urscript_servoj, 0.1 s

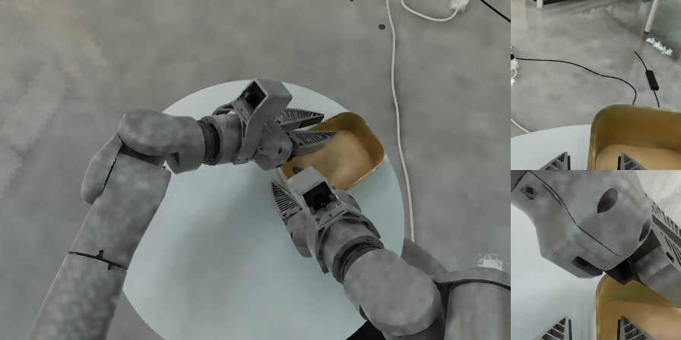R joints -60 -6 -48 -103 50 -66 -46, 559 142 38, 65 30 -70, 53 -84 14, 34. L joints 49 35 36 -67 -26 25 -52, 657 81 41, 36 -74 -56, -84 -52 15, 34. Camera 328 185 705, 35 2 -94, 2 -100 -1
servoj([-1.0467, -0.1097, -0.8403, -1.7988, 0.8796, -1.1493, -0.7948]) # right
rq_move(183) # right
servoj([0.8491, 0.6159, 0.6219, -1.1615, -0.4521, 0.4309, -0.9155]) # left
rq_move(184) # left

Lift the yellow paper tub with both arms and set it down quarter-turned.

servoj([-1.0543, -0.0983, -0.8185, -1.8330, 0.9023, -1.1896, -0.8348]) # right
rq_move(182) # right
servoj([0.8584, 0.6409, 0.6076, -1.2120, -0.4614, 0.4713, -0.9150]) # left
rq_move(181) # left
